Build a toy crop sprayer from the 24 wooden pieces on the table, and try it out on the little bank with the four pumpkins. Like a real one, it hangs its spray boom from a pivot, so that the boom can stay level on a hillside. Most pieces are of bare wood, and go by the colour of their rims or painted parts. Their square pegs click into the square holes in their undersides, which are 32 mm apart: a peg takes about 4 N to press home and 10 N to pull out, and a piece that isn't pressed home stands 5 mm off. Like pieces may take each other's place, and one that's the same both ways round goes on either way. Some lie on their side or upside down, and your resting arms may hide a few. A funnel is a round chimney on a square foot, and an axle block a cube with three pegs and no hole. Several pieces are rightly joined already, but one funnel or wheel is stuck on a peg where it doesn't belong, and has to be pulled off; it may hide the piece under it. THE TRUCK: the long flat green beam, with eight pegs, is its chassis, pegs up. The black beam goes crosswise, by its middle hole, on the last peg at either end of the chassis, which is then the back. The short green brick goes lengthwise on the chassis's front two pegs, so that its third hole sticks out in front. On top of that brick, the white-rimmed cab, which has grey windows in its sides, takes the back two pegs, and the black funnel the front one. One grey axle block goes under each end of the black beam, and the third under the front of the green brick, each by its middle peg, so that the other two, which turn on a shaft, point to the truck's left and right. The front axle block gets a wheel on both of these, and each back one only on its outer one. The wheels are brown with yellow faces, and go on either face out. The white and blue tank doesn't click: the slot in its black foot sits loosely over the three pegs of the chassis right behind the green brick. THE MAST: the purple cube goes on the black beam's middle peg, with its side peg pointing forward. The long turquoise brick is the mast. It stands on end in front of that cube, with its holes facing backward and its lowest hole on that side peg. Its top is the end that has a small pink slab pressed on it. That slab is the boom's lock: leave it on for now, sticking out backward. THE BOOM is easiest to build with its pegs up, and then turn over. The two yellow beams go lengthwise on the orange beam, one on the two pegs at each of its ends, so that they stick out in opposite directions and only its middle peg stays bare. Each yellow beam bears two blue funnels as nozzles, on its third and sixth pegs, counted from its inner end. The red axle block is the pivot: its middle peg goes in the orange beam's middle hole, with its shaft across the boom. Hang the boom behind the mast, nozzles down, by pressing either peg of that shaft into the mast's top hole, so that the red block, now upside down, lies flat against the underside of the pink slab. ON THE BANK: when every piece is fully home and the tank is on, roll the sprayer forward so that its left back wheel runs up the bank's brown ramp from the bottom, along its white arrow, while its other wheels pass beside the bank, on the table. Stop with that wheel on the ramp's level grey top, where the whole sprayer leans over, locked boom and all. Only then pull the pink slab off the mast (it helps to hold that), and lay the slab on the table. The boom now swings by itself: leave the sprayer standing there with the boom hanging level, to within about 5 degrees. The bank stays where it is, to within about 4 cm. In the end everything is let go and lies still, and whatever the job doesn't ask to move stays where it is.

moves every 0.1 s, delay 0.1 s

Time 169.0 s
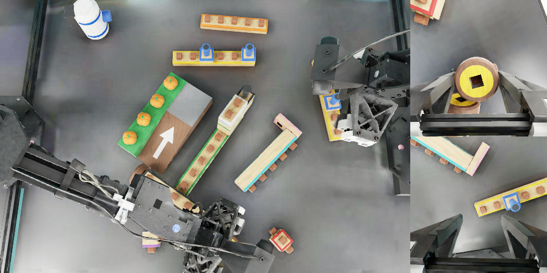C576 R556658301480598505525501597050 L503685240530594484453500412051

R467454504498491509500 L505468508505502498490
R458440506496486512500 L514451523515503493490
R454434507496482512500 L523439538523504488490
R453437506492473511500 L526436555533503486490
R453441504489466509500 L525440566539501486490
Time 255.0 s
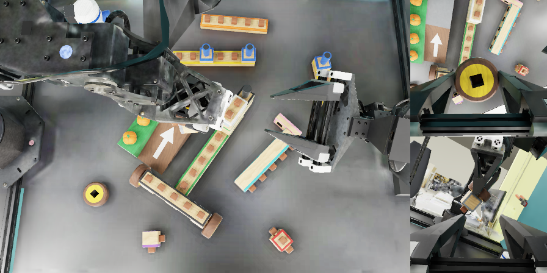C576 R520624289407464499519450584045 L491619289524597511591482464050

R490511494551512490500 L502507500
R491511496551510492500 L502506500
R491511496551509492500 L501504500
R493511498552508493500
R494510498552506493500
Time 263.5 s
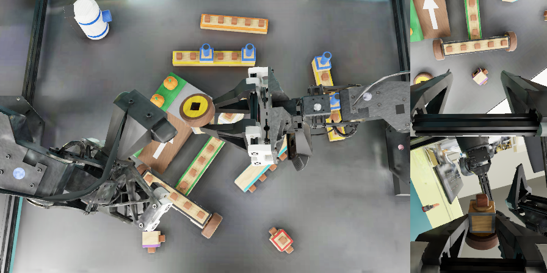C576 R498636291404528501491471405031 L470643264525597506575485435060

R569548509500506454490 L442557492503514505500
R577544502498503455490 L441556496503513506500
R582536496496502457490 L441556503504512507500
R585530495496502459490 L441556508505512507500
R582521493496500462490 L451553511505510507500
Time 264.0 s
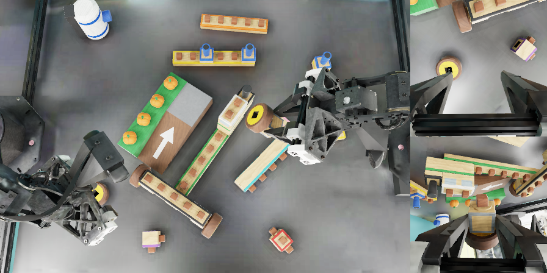C576 R528653293442581505468484407031 L445666262519598506561493421060

R579516492496499465490 L461549512505507507500
R556509494497499475490 L477535510503504505500
R536506497498499484490 L486524507503502504500
R518505498499499491490 L492514505502501503500
R510505500500500495490 L492510504502501503500
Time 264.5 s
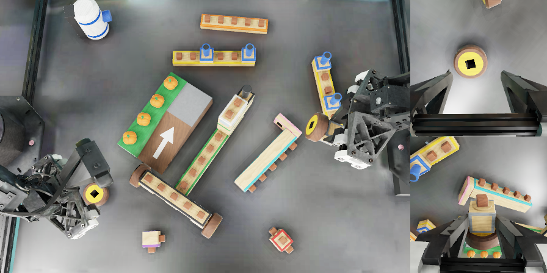C576 R552657291474597501464492407031 L435680264516599507554497416060

R506505500500500496490 L492509505502500503500
R505505500500500496490 L492508505503500503500
R505505500500500496490 L493507505502500503500
R504504500 L492508504502500503500
R503503500 L494506503
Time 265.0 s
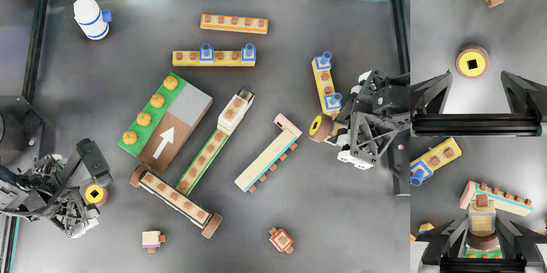C576 R554657290477597501464492407031 L434681265515599508554498416060

R502503500 L497503502
L498502500
hold
hold
hold
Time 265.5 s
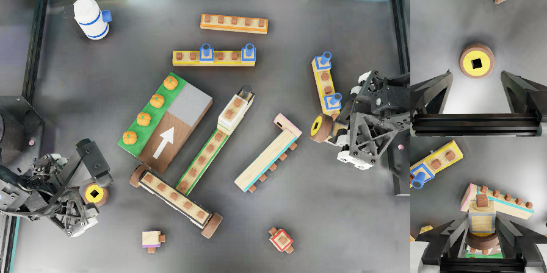C576 R554658291479598501464493407031 L433682266513599509554500416060

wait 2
L500502500
L501504501
L502513502
L503521502500501499500
L503523503
L504522503
L504515504
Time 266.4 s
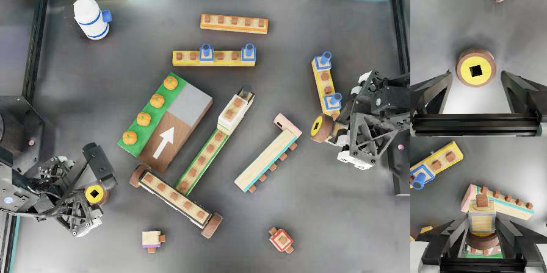C576 R554658291479598501464493407031 L433689266513599509553500415060

L503509504
L501504503
L501501502
L501501502
L501500502
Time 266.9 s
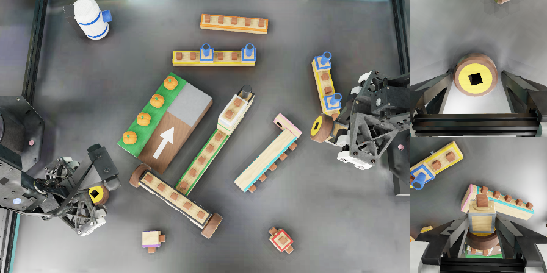C576 R554658291479598501464493407031 L434692266514599509553500415060

L501500503
L501500502
hold
hold
hold
L500499500500500500460
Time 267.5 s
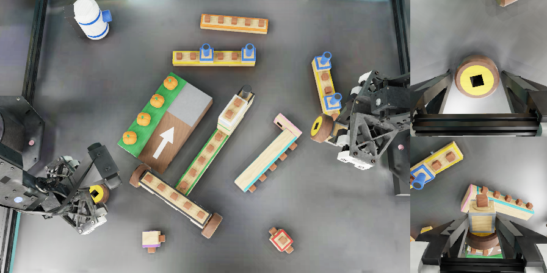C576 R554658291479598501464493407031 L434693266514599509553500415060

L500499500500500500460
L501499499500500500460
L500500500500499500460
L501499499500500500460
hold
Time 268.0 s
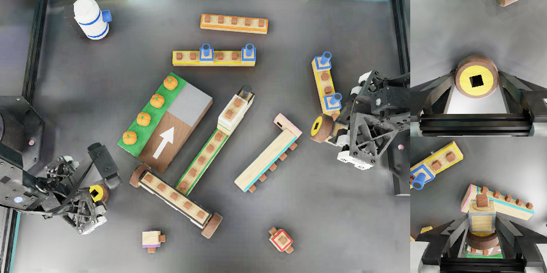C576 R554658291479598501464493407031 L434693267514599509553500415051

hold
hold
hold
L501499499
hold
L502499499
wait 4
R497499498498502501490 L500498500
R494497496496505502490 L500495499
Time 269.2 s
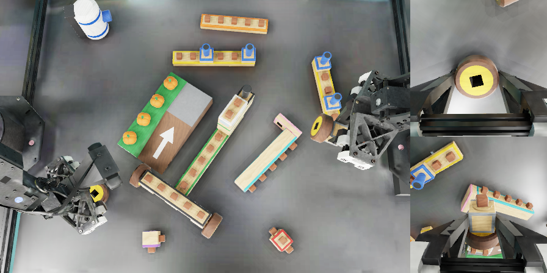C576 R554658290479598501464493407031 L434692267513599509553501416051

R481492488487517506490 L501485500
R467487481479528509490 L502476499
R454478479472537512490 L509465496498500497490
R449472478468541512490 L516459493496500495490
R446467483465543511490 L531450489494501490490
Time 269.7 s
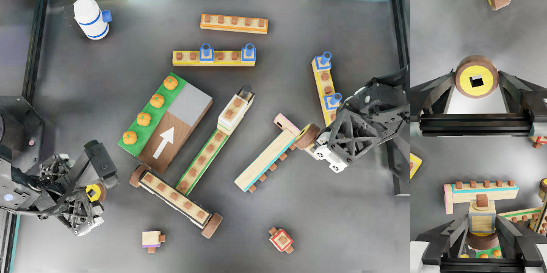C576 R544655284467593485436466431031 L435684266514599508553499415051

R445465485463543510490 L542444487492502487490
R445461492462543509490 L549439488492504486490
R446459496461542508490 L551435491493504486490
R448458502460541507490 L550434496495504486490
R448456508460540507490 L550432500496504486490
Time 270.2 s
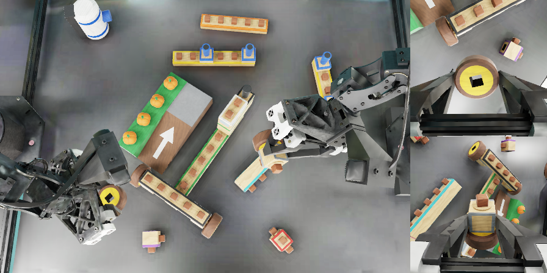C576 R522643278441575468420442511031 L454660261531595497546482413051

R450455514459539506490 L550432506498505487490
R452455518457539506490 L549430511500505488490
R455455524456538506490 L546433518502506489490
R458456528455537506490 L543434522503507490490
R463460531458533505490 L539434528504507490490
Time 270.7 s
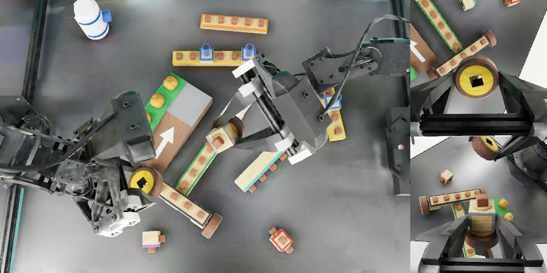C576 R502628284419551471452471583031 L475631265547588493533475409051

R468463531461529505490 L535434532505507490490
R478470524473520505490 L527438539507509492490
R486476516484513505490 L519442545509510493490
R494482508493506504490 L504463548510511498490
R497485505497503504490 L492482547510511503490
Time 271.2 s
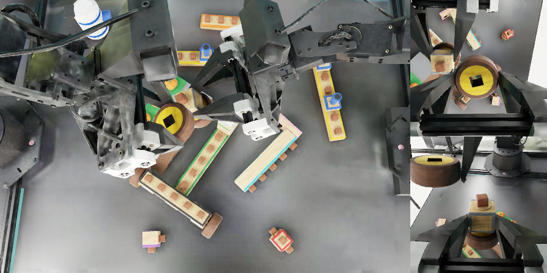C576 R492620293410538481484511598031 L487606282555583495516483403051

R498485503499501504490 L492503531507508504490
R498487503499501503490 L498514517503504503490
R499488503 L501515504501503501490
R499487504500501503490 L502510500
R499489503 L502505499
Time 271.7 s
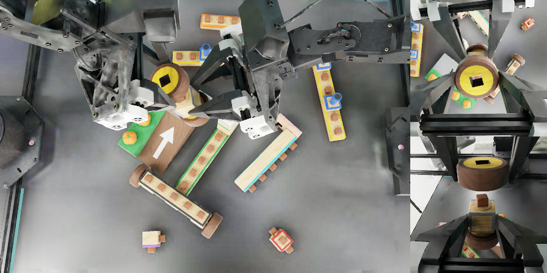C576 R491619293409537481485513598031 L485607293550586497507492401051

R500492502 L501502499
R500494501
R501496499
R501497499
hold
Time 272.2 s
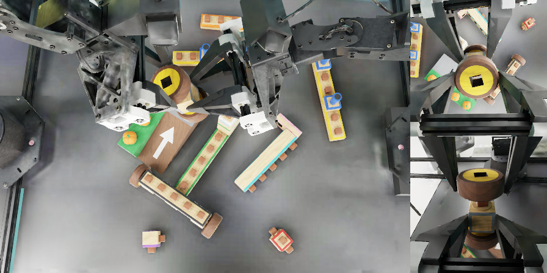C576 R491617294408535482485513598031 L485608293550586497507492401051

hold
hold
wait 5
L500500500500499499490
L499500501500499498490
L500500501
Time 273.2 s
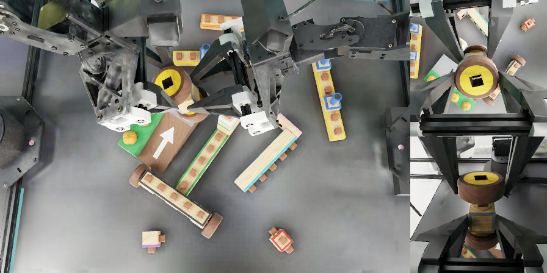C576 R491617294408535481485513598031 L485609293551586497507492401051

L500501500
hold
hold
hold
hold
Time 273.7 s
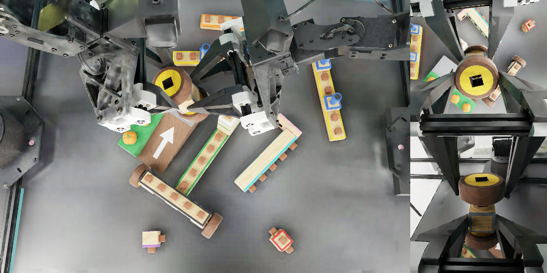C576 R491617294408535482485513598031 L485609294552585497507492401051

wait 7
L501501500
L501502500
L501502500500500501490
L502504500
L502505500
L503506500500500502490
L503507499
L503507500
L503507501
L503505500
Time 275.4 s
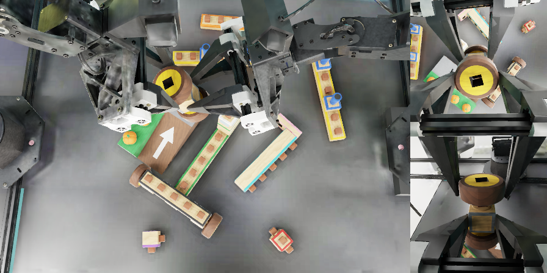C576 R491617294408535482485513598031 L485609294552585497507492401051

L503505500
L503505500
L502504500
hold
hold
hold
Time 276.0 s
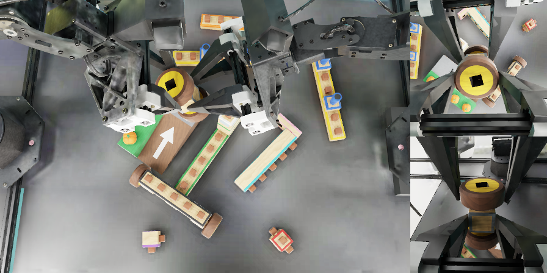C576 R491617294408535482485513598031 L486611294551586497508492401051

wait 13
L501502500
L502504500
R499497500 L502506500499500501490
R499495500500501501490 L502507500
R499491502 L502509499499500502490
R499488502501501503490 L502510500
R498486502501501504490 L501511499500501502490
R498484502501501505490 L500511499
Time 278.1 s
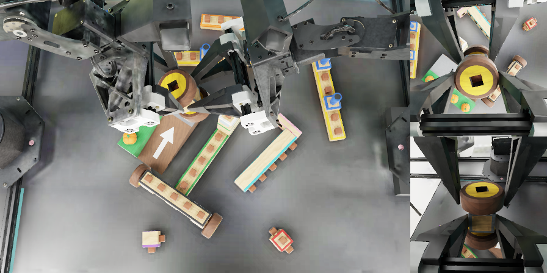C576 R491617294408536482486513598031 L487612294550587496508491401051

R498482503500502505490 L500513499501500503490
R498479503500502505490 L501516499503500504490
R498480502500502505490 L501515498501501502490
R499480503499502505490 L501515498498502501490
R498479502499501505490 L500515498497502504490
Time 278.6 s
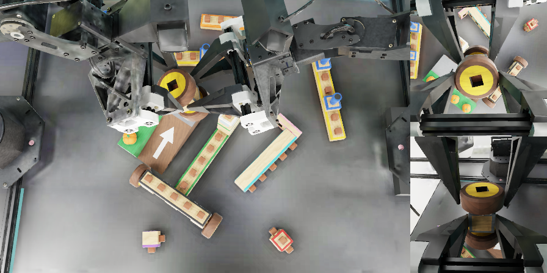C576 R491617294408535482485512598031 L486612294551586497508492401051

R498479502499501505490 L500515499498502508490
R498480502500501505490 L501514499500501506490
R498481503500501505490 L501516499501500504490
R498481503500501505490 L501515499
R499481502500501505490 L500514499
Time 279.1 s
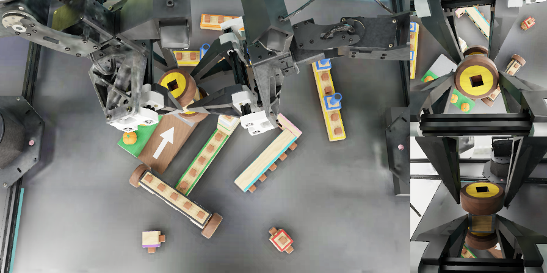C576 R491617294408535482485513598031 L486612294549587495507490401051

R499481503500502505490 L500515498
R498480503500502505490 L501515499
R498482503500502504490 L501515498501500503490
R499481502500501504490 L501515498501500503490
R499481502500501505490 L500515498501500503490
R498481502500501505490 L500515498500501503490
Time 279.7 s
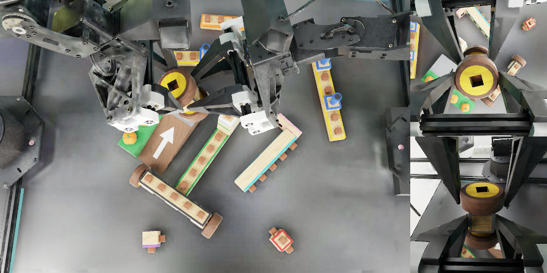C576 R491617294408535482485512598031 L487612294550587496508491401051

R498481503499502505490 L500515499500501503490
R498480502500502505490 L500515499500501504490
R498480503500502505490 L500515499501500504490
R499490501500501502490 L500507499500500502490
R500501501500500500490 L500499500500500500490
L499495499500500499490
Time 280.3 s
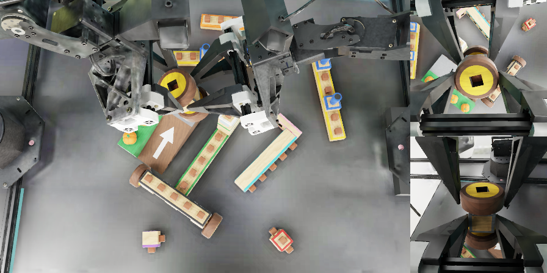C576 R491617294408535482485512598031 L487612294550587496508491401051

L497493499500500498490
L495489500500500497490
L495487499500500496490
L494488500500500496490
L495488500500500496490
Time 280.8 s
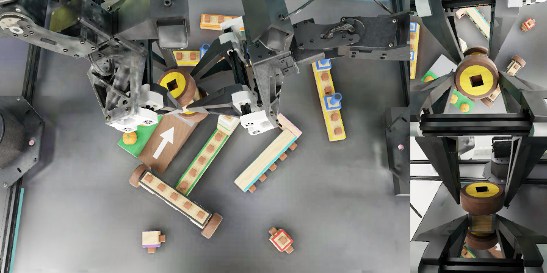C576 R491616294408534482485514598031 L486611294550586495508490401051

L495488500500500497490
L495489499
L495489500500500497490
L495490500
R500502501 L495490500
R501503501 L496492499
R501504501 L496494499
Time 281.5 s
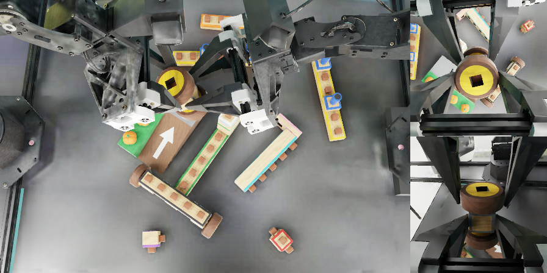C576 R491615294407533482485513598031 L486610294551586496508490401051

R501505500 L497494499
R501506500 L497495499
R501506500 L497495499
R502507500 L497496499
R501506500 L497496499
R501503500 L498498500
R500500501500501500490 L500499500500500500490
L500499499500500500514
L500499499500500500511
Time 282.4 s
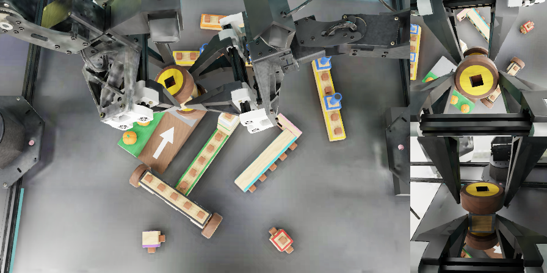C576 R490614294407533483486512598031 L486610294552585496508490401051

L500499499500500500509
R501502499 L501501498
R501502498 L501501498
L501502498
L501502498
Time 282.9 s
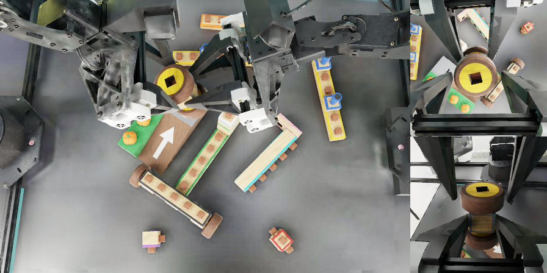C576 R491615295407533483486512598031 L485609294552585496508490401060

L499499499
L497495500
L491484500
L485474500
L480468502
L479467502
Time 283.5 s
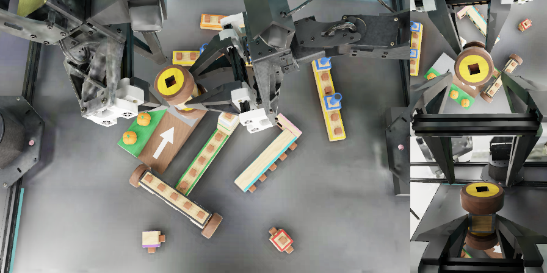C576 R491615295407533483486512598031 L482603294552586496507490401060

L485476503
L490484503
L495493503
L498496503
L500499504
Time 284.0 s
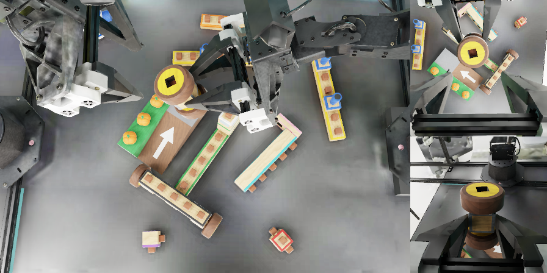C576 R491615295407533483486512598031 L477595293552585495507490401060

L500500504
L501500504
L501501504
L501500503
hold
hold
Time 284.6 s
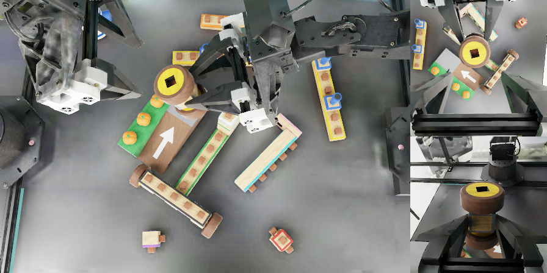C576 R491615295407533483486512598031 L477595294552585496508490401060

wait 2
R504498495499497499490 L500501500500500500489
R507498491499495498490 L500501500500500500489
R524499477498489490490 L500501500500500500494
R540501466497483483490
R559510470500484474490 L504505501499498502500
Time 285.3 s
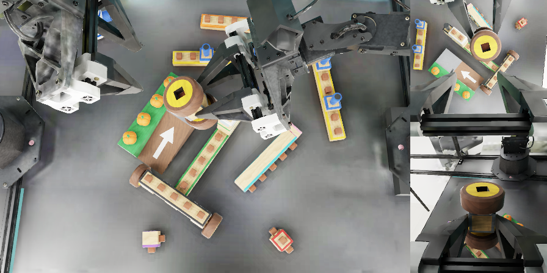C576 R496615289412540473478517596031 L477595294552585496508490401050

R570518480503488467490 L507509501498497502500
R575522500508498463490 L522529505496490507500
R576525516511506461490 L534546508494483510500
R575520530514515463490 L542561511494479513500
R573515538516520465490 L543568511495477513500
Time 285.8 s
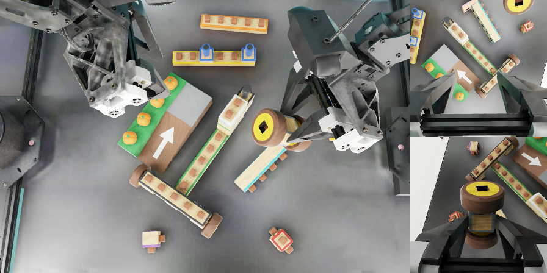C576 R529623284447579470483524596031 L485606296545589498523486404050

R567506541517524471490 L539572511496477513500
R561501542517526474490 L536574510497477513500
R541499532512519483490 L529575510498478512500
R523498520508512490490 L525576509498478512500
R508499512504507496490 L520577509500478511500
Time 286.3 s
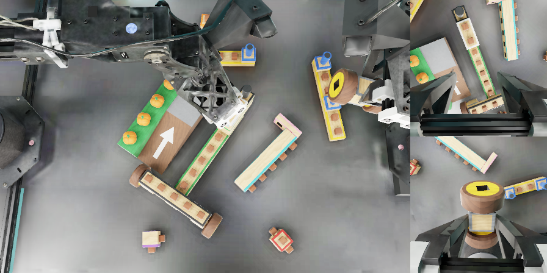C576 R555625298477597501520504598031 L501639300525597505560489421050

R501500506502504498490 L516578509501479511500
R498500504 L512571507501483508500
R498500504 L507564507502486506500
R497500503 L504541505502492503500
R497501503 L500524503501497503500
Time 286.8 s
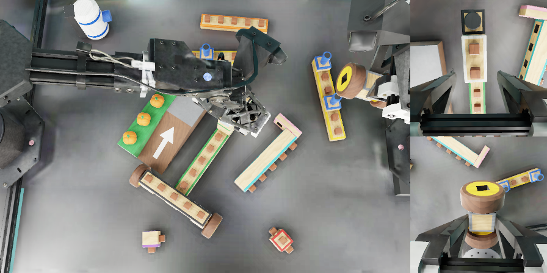C576 R557625299479598504523501597031 L507671304509599510581498441050

R497501503 L498510501
R498500502 L497503500
R498500501 L498499501
L499498500
L498498500
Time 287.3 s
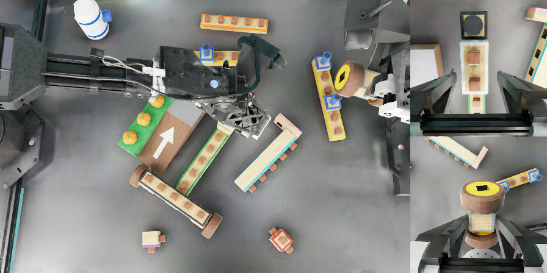C576 R557625300480598504524501597031 L507675304507599511582500442050

L498498500
L498498501
L499498501
hold
L499498500
hold
L500501500
L501503500501500499500
L501512502
L502520503
L502525503
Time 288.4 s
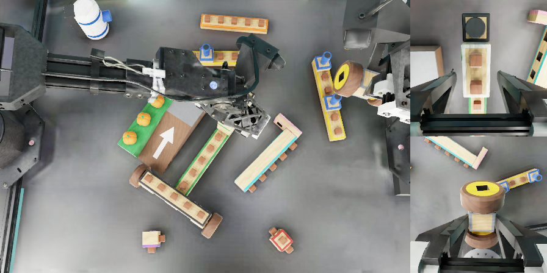C576 R557625300480598505525501597031 L507677304508599512582500443050

L501527503
L500521503
L500514503
L499510502
L499508501
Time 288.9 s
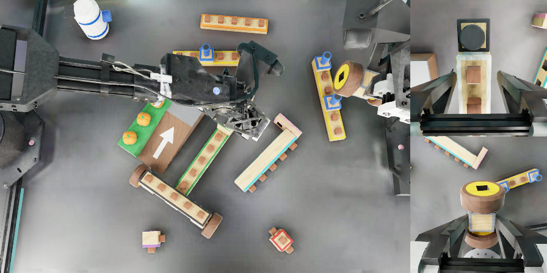C576 R557625300480598505525501597031 L508683305509599512582500442050

L499506501
L498507500
L499506501500500500490
L499506500500500500490
L499504501500500501495
L498503501
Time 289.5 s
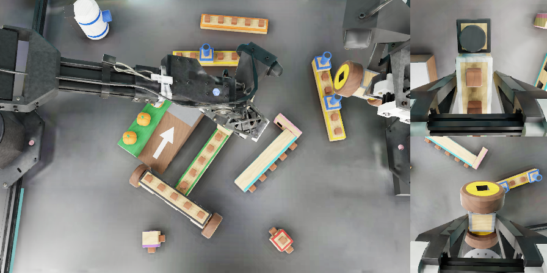C576 R557625300480598505525501597031 L508684305509599512582500442041

hold
hold
L501500500500500500460
L501499500500500499460
L501500500500500500470
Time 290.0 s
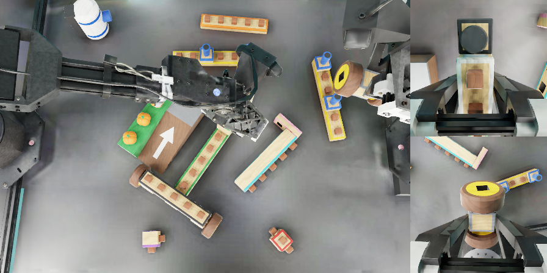C576 R557625300480598505525501597031 L508685305508599512582500443031

L501499500500500500470
L500500500500500500470
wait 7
R499504502500500498490 L500497499501500499490
R496508504499501496490 L500494500503500498490
R491523501492508490490 L498479497509500493490
R486534499486514485490 L496465496515500489490
R484533482476525483490 L494449490520501485490
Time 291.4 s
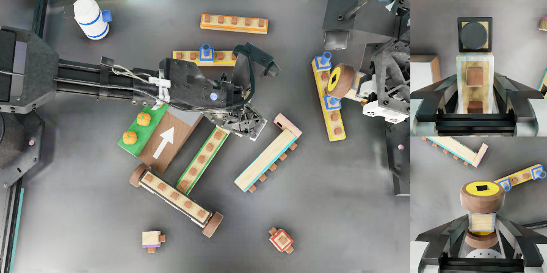C576 R554630301488599500530504595031 L507684306511598518583501445031

R485525466469533484490 L493441484523503484490
R485512456466537483490 L491440479524503483490
R484503452465538482490 L489441477524503482490
R483495454465537479490 L485444475525503482490
R481489456464536476490 L483446473525503483490
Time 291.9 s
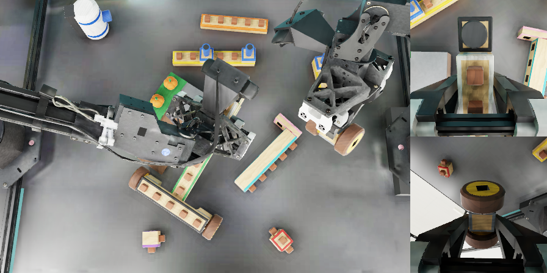C576 R547638285504590456579525556031 L503664300532581549584500445031

R479483462464534474490 L481450470525503483490
R477479466464533472490 L478453468525502483490
R475474473464530469490 L477458467525502483490
R474470478463528468490 L476462467524501484490
R471467487462525467490 L478470470521501486490
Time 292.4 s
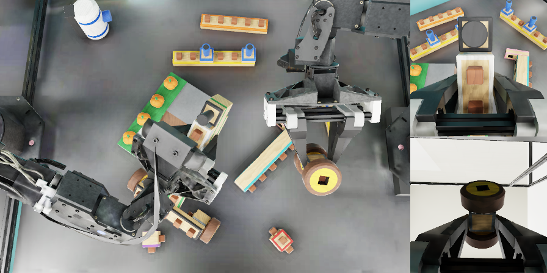C576 R536632270500553415600495497031 L495647287550549572583499444031

R469465493461523466490 L481476475518501488490
R468464502460519465490 L484483480514501491490
R467463510459517465490 L487489484513500494490
R467463520457514466490 L491493488509500496490
R466465528456512467490 L494496493507500497490
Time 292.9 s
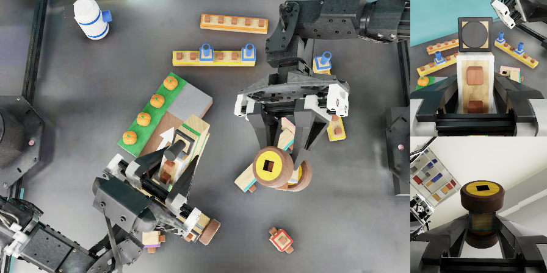C576 R521619270484501401574434487031 L488639278556525579582498443031

R467476536458509470490 L497497496504501498490
R468486542460507472490 L498499497504501499490
R472513543469507477490 L498499498503500500490
R475534541478507482490 L498498498503501500490
R480546533485506484490 L499499497
